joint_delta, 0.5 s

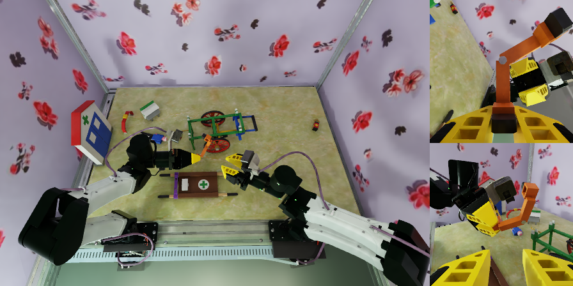R joints 51 45 13 32 -12 0, 176 -47 230, 48 88 0, 88 -48 0, 29. L joints -25 72 23 41 63 -55, 208 53 209, 5 -100 -6, -46 -8 89, 15. Camera -106 -5 847, 50 -1 -86, -1 -100 0

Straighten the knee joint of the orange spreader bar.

R500499500496499500501 L493601431783550455485
